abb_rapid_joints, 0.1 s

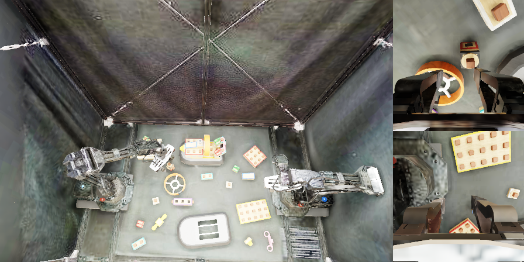R joints -2 -45 45 0 89 88, 2 -335 198, 0 0 -100, -1 100 0, 40. L joints 32 -2 36 -10 54 -110, 132 189 77, -10 -11 -99, 83 -55 -2, 45. Camera -219 19 1228, 44 2 -90, 3 -100 0
T_ROB_R: MoveAbsJ [-1.5,-45.4,45.1,-0.3,89.1,88.4], vmax, fine, tool0;
T_ROB_R: g_MoveTo 40.2;
T_ROB_L: MoveAbsJ [32.3,-2.2,36.0,-9.9,53.7,-110.0], vmax, fine, tool0;
T_ROB_L: g_MoveTo 44.8;

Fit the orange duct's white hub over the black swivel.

T_ROB_R: g_MoveTo 40.6;
T_ROB_L: MoveAbsJ [23.5,-3.9,36.7,-6.6,54.8,-114.2], vmax, fine, tool0;
T_ROB_L: g_MoveTo 45.4;
